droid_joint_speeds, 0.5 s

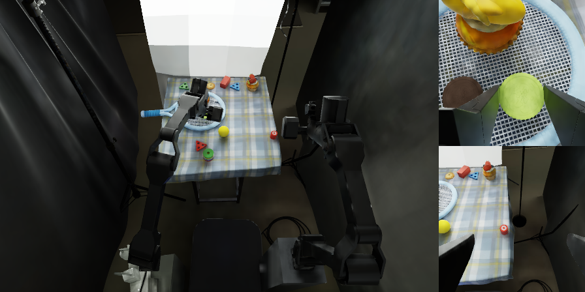R joints -1 70 74 -44 -1 1, 352 -254 283, 76 1 -65, -2 -100 -3, 86. L joints -15 145 126 -39 0 -1, 592 87 44, 52 -14 -84, -26 -97 1, 38. Camera -132 23 927, 53 0 -85, -1 -100 0

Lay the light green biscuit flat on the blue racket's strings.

[0.00, 0.00, 0.00, 0.00, 0.00, 0.00, 0.00, 0.01, 0.03, 0.03, -0.02, 0.03, 0.02, 0.68]
